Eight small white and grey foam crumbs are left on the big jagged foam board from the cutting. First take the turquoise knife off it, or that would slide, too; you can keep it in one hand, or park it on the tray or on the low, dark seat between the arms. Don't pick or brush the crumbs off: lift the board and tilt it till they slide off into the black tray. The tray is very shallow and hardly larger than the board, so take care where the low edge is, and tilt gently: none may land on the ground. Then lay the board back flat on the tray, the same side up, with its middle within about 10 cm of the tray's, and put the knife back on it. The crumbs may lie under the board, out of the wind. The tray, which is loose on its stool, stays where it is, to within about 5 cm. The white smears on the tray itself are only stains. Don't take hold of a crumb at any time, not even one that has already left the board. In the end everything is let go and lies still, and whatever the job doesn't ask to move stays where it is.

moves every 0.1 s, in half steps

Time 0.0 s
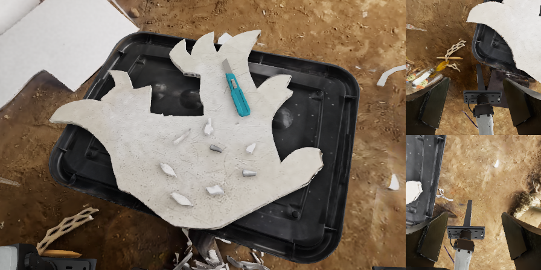C563 R612604320501588548600500499087 L389604325502588547600499498087

R492504503500500500474
R482508508500498500474
R446526524502496501484
R411540539506494500500
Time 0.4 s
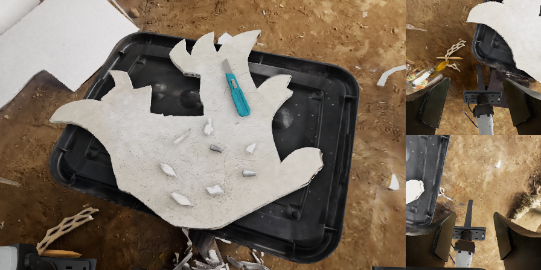C563 R607607321498589546600500504061 L389604325502588547600499498087

R379552555510496502500
R371548565517500500500
R367542574523504502500
R366544582523506502500
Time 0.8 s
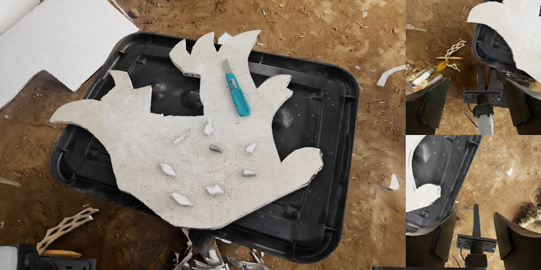C563 R584617328493588548599500514061 L389604325502588547600499498087

R366554588520506503500
R363564592518506503500
R362564589518506503500
R357560589518504503500
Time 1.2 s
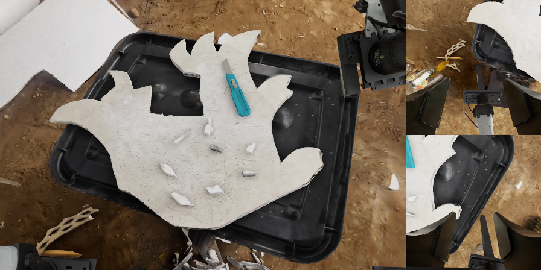C563 R560629339491586551598499519061 L389604325502588547600499498087

R357556589520502503500
R354548592521502506500
R351538594525502507500
R348534592524500509500
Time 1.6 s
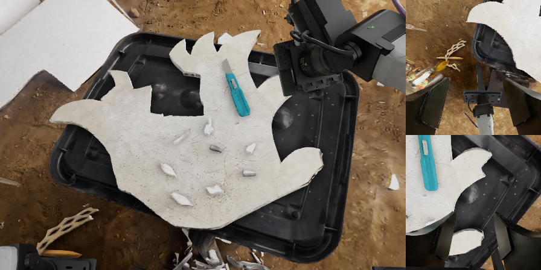C563 R536642350488584554597498524061 L389604325502588547600499498087

R354538588522500508500
R360540582519498507500
R387532568516500504500
R409524555514502503500
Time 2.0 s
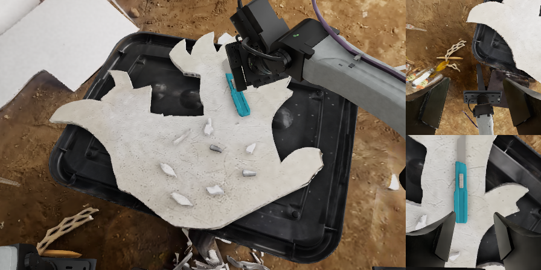C563 R514650361483579558596499529061 L389604325502588547600499498087

R446512535510504502500
R471504521506506500500
R492502510504506500500
R500502506503506499500
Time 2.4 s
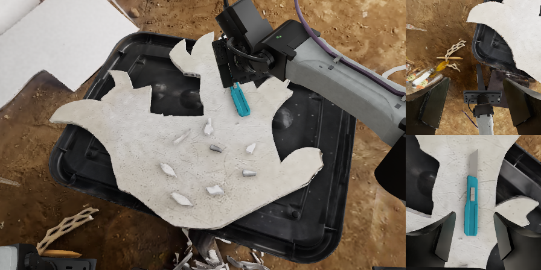C563 R509651365481577561596500530061 L389604325502588547600499498087

R501506503501506496500
R501506503501506496500
R501504503501506498500
R499506502
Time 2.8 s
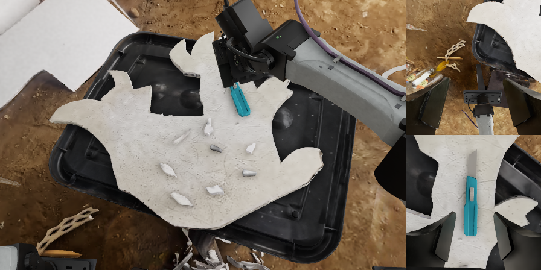C563 R509651365482577562596499529061 L389604325502588547600499498087

R499504502
R500506500
R501504498
hold
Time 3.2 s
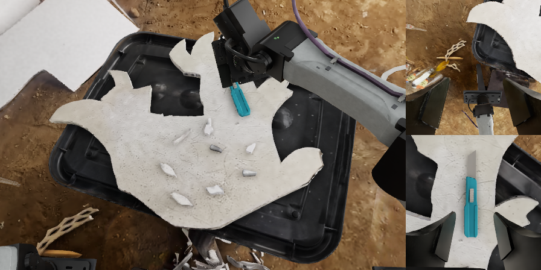C563 R509652365484577562596499527061 L389604325502588547600499498087

hold
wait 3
R496506494
R492512486
R492532482
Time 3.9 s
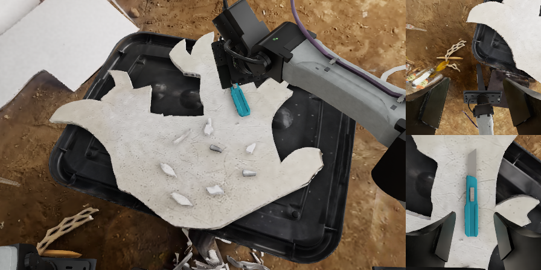C563 R508653364484577561596498527061 L389604325502588547600499498087

R491552479
R493552489
R492536503508502507500
R491516514512502509500
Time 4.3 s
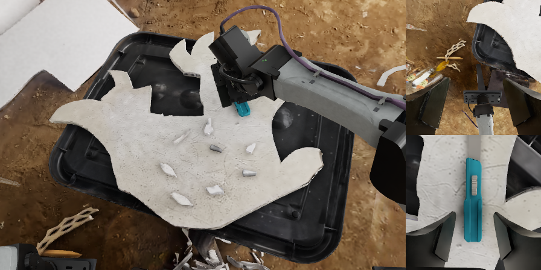C563 R509666360487581558596496528061 L389604325502588547600499498087

R490508515514502509500
R491498514512502509500
R493494508510500508500
R497492503506500507500
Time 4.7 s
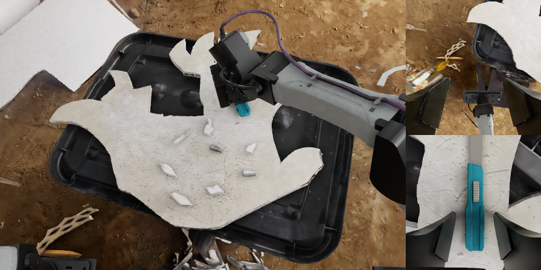C563 R507667362485578561596497527061 L389604325502588547600499498087

R500492500
R503492499
R503492497
R503492497
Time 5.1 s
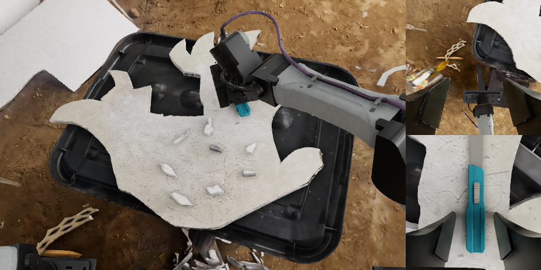C563 R507668362484577562596498527061 L389604325502588547600499498087

R503492497
R503492497
R503492497
R503494497
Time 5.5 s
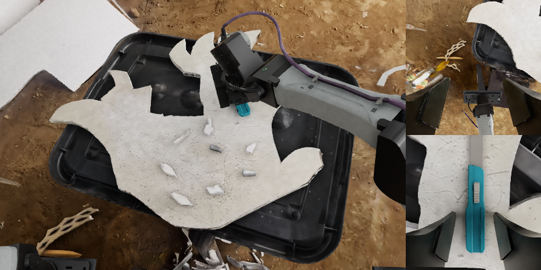C563 R507667362484577562596498527061 L389604325502588547600499498087

R503494499
R503494499
R501494498
R501494498
R501494498
R500494500
R500494500
R499494502
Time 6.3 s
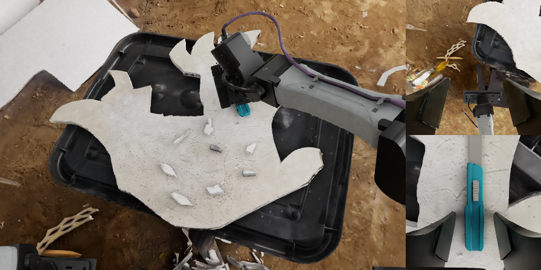C563 R508667361485577562596498527061 L389604325502588547600499498087

R497494501
R497494503
R497494503
R497494503502500501460
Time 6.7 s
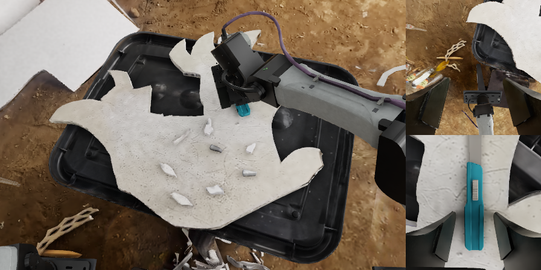C563 R508667361485577562596498527053 L389604325502588547600499498087

R497494503502500501460
R497496503502500501460
R496496505502500501471
R496496505502500501471
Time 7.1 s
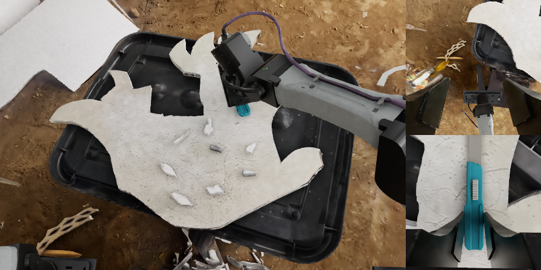C563 R508667361485577561596498527030 L389604325502588547600499498087

R496494505502500501471
R496484505
R496476505
R501456503
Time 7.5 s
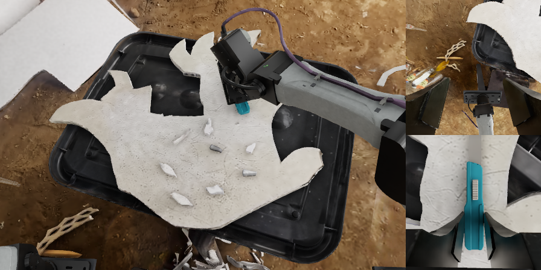C563 R508665362484577562596498527030 L389604325502588547600499498087

R509442499500502500490
R542448490500512500490
R573456483500520500490
R620474470501534498490
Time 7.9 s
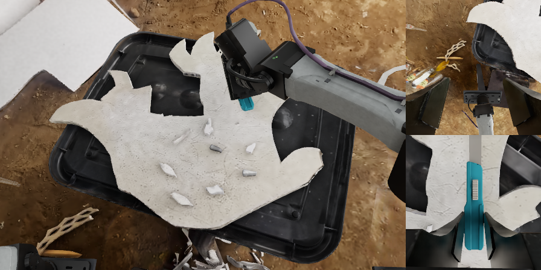C563 R512657358485577562597499524030 L389604325502588547600499498087

R662494473501546496490
R686508478504556495490
R685506484507560498490
R674502487511560500490
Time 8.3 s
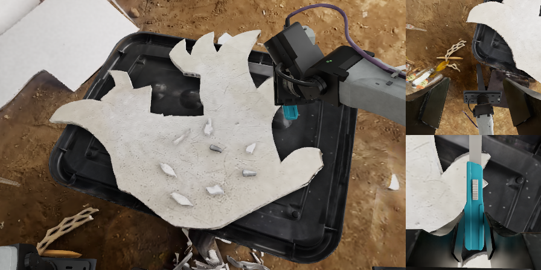C563 R540656351504579561600496499030 L389604325502588547600499498087

R664498485513556500490
R636508489511548498490
R612522491510540497490
R571544499508528497490
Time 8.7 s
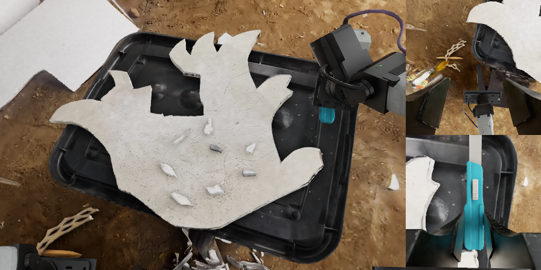C563 R561656348517578560597496477030 L389604325502588547600499498087

R547564501505518498490
R526568505505512498490
R516570508507508498490
R513564511507508498490
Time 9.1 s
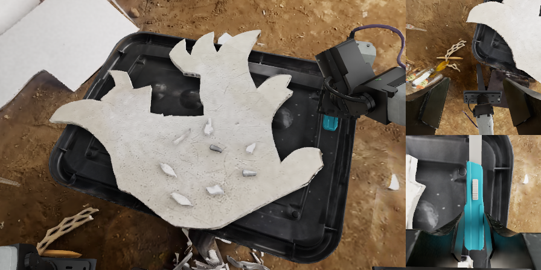C563 R564663347519577561596498473030 L389604325502588547600499498087

R514564509504508495490
R514554509502506494490
R515550506500506494490
R519546501498506493490
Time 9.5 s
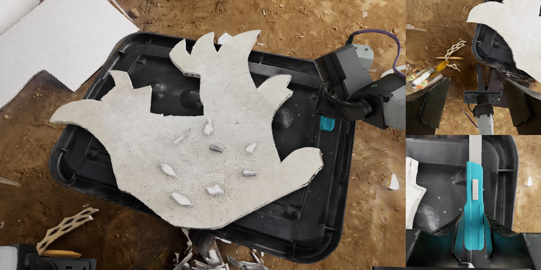C563 R563665349518576563596500473030 L389604325502588547600499498087

R520544499497506492490
R520546497497506492490
R520546497495506492490
R518540496495506492490
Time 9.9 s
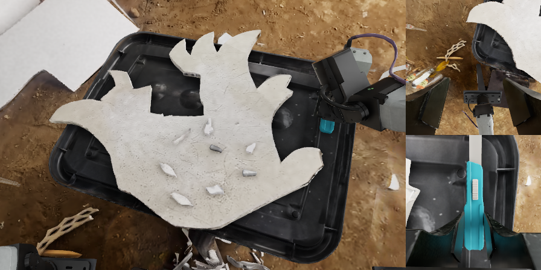C563 R564669348520576562596498472030 L389604325502588547600499498087

R511520500498504495490
R506504502
hold
hold
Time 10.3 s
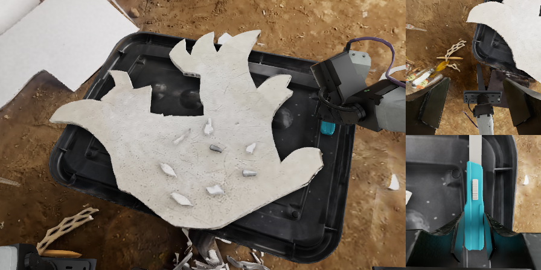C563 R565670349522576561595496471030 L389604325502588547600499498087

hold
hold
hold
R499498497500500500540
R499498497500500500540
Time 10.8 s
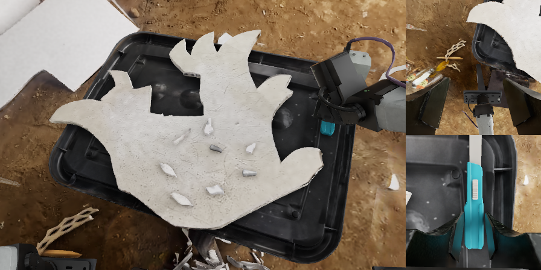C563 R566670349522576561595496470050 L389604325502588547600499498087

R499498497500500500540
R499498497500500500520
R499492497500500500516
R499484497500498500508
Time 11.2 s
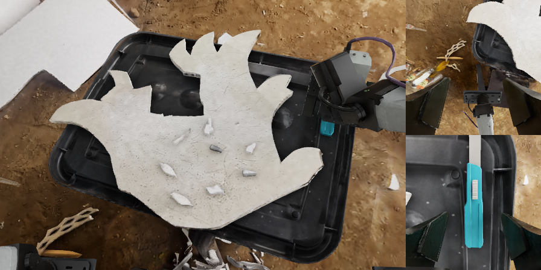C563 R566670349522576561595496470086 L389604325502588547600499498087

R499460497
R499434497498500499500
R491426484494508504500
R482420474492518510500
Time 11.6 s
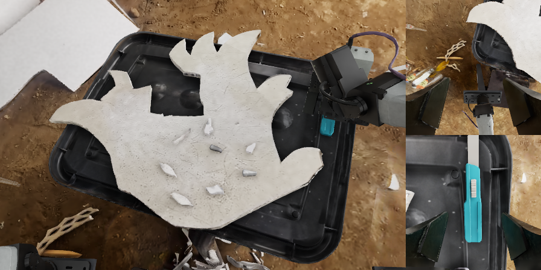C563 R566666348524577559595496468086 L389604325502588547600499498087

R471442440481536516500
R464466409467550520500
R457482388460558521500
R459498376453564523500
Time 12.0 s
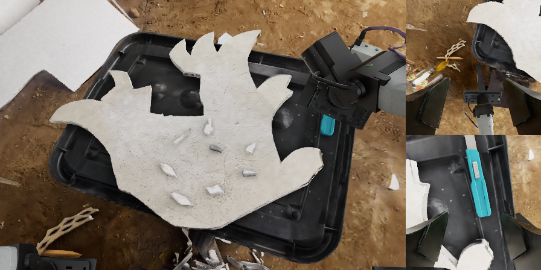C563 R559658341526584548585504447086 L389604325502588547600499498087

R467514378450560520500
R471518384451554518500
R478510411461538513500
R483504432470526510500
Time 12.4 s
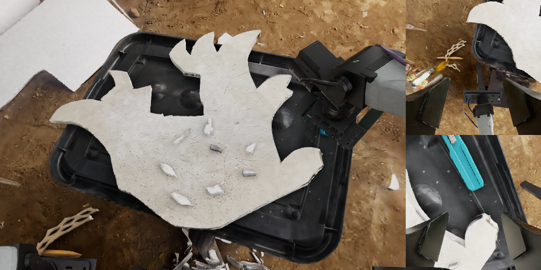C563 R556660330528592528570501428086 L389604325502588547600499498087

R488500453476514506500
R488498463482506504500
R489498468484502503500
R490500470484500503500
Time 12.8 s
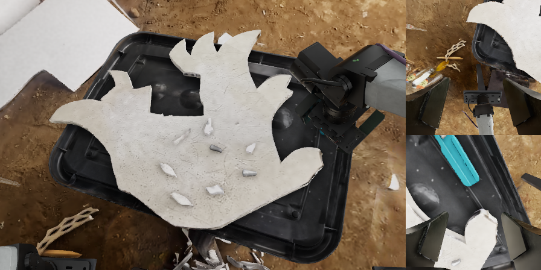C563 R555660328528593524566500425086 L389604325502588547600499498087

R490500470485498501500
R492500476487498501500
R496500482490498498500
R502500488494498500500
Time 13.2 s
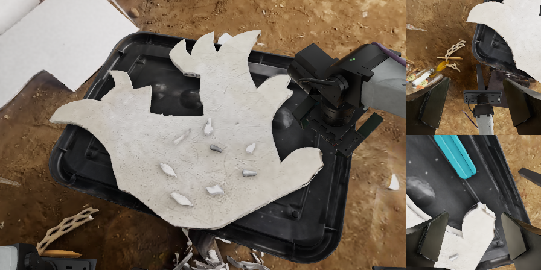C563 R554660325527594519566497425086 L389604325502588547600499498087

R502500494
hold
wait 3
R501510496
R499518491
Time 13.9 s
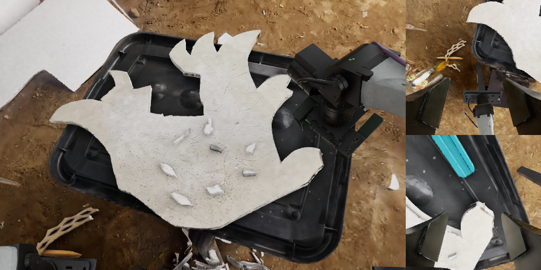C563 R554660324527595518566495425086 L389604325502588547600499498087

R494540493
R487556500
R482548504
R480540503
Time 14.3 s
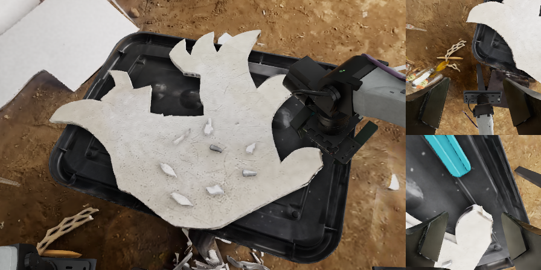C563 R553666322528595517567493426086 L389604325502588547600499498087

R472526494506504502500
R469518486506504502500
R465518478504504501500
R468516473504506501500
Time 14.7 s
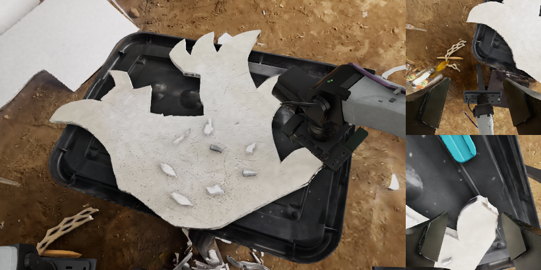C563 R548667319527595519568495427086 L389604325502588547600499498087

R472518472502506501500
R475518469500506500500
R485516477501506498500
R494516483499506497500
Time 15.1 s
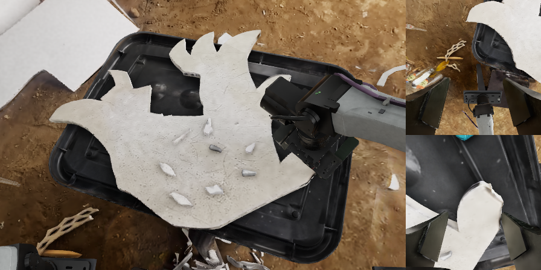C563 R543667315526595520568497427086 L389604325502588547600499498087

R502516490499506497500
R505516491499506497500
R507514492499506497500
R507514494
